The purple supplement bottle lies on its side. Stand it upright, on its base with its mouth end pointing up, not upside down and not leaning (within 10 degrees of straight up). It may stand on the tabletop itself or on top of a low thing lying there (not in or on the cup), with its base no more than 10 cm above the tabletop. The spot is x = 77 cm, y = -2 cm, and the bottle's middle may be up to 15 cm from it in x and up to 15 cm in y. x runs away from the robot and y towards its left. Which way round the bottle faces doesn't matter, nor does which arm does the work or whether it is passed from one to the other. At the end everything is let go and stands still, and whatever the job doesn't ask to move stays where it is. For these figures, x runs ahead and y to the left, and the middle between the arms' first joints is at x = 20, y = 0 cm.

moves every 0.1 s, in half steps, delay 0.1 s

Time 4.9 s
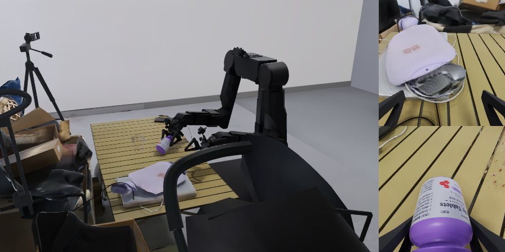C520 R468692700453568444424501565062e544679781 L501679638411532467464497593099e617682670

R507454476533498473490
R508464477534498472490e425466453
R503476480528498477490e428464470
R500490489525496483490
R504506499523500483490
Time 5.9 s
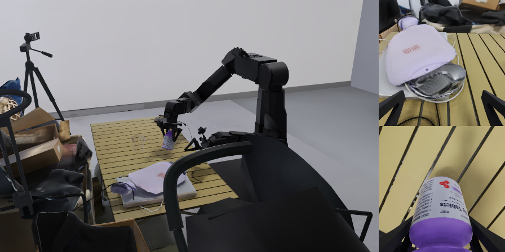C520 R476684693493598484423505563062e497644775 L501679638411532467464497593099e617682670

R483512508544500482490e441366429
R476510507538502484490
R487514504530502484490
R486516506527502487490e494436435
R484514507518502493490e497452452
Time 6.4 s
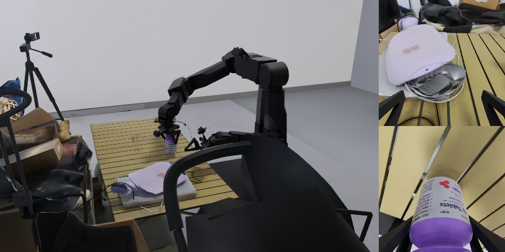C520 R478687692516598513423504563062e486620760 L501679638411532467464497593099e617682670

R476510504511502503490
R487506507
R493502504
R497500503
R497500503
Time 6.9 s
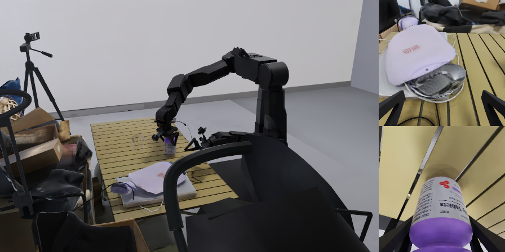C520 R476689692517597519423501564062e486614753 L501679638411532467464497593099e617682670

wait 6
R499506501
R499512501503502500490
R500516500e503486480
R504518499504500499490e504480473
R496506501506496506490
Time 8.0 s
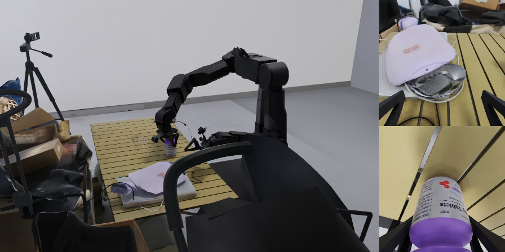C520 R476692693520596521424502565062e487614752 L501679638411532467464497593099e617682670

R492500497
R494500500500500500530
R497502500500500500530e499472484
R499480499497500503527e493454493
R490452504499496513508
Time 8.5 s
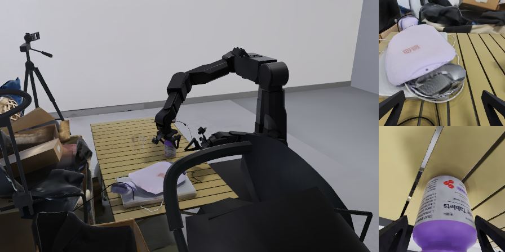C520 R476692693520596522424501565087e486610750 L501679638411532467464497593099e617682670

R506426500480498514500
R514416508470498518500
R520418520472494514500e473434583
R525426514475492514500e483440568
R527446513483494511500
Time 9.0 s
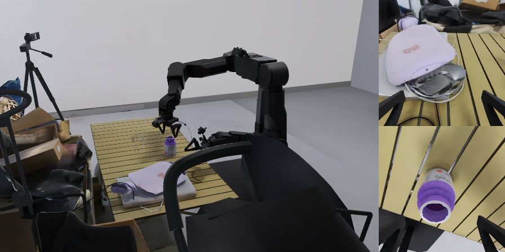C520 R474674694504600505425499566091e482597761 L501679638411532467464497593099e617682670

R531468511486492506500
R517488511493496501500
R507496507
hold
hold
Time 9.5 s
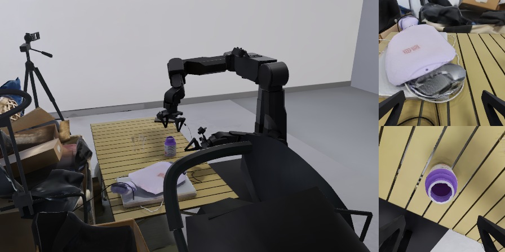C520 R478669695499600499423500564091e481593766 L501679638411532467464497593099e617682670

hold
hold
hold
hold
hold
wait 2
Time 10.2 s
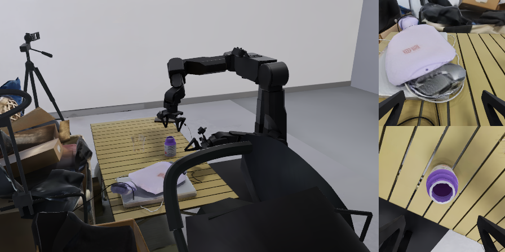C520 R478669695499600498423500563091e481593766 L501679638411532467464497593099e617682670

hold
hold
hold
hold
hold
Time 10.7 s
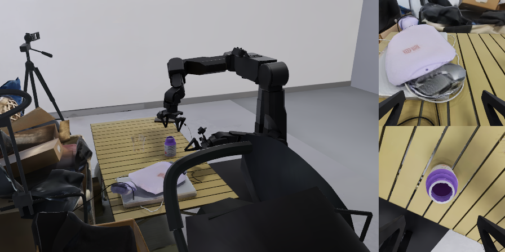C520 R478669695499600498423500564091e481593767 L501679638411532467464497593099e617682670

hold
hold
hold
hold
hold
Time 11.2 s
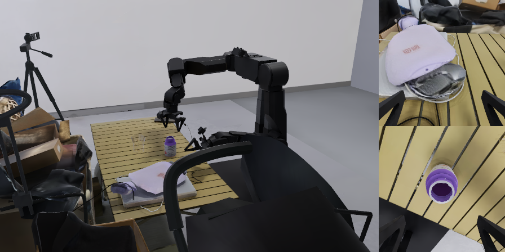C520 R478669695499600498423500564091e481593767 L501679638411532467464497593099e617682670

done
